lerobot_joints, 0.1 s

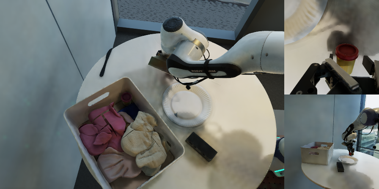R joints -4 21 -29 -104 -2 124 86, 535 -354 21, -9 -18 -98, 90 -43 -1, 66. Camera 629 255 865, 4 -46 -88, -100 -8 0
{"j1.pos": -3.6, "j2.pos": 21.4, "j3.pos": -29.0, "j4.pos": -104.0, "j5.pos": -1.9, "j6.pos": 124.2, "j7.pos": 85.6, "grip.pos": 76}

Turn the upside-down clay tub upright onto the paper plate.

{"j1.pos": 2.3, "j2.pos": 21.2, "j3.pos": -32.0, "j4.pos": -106.5, "j5.pos": -12.9, "j6.pos": 125.5, "j7.pos": 94.6, "grip.pos": 75}
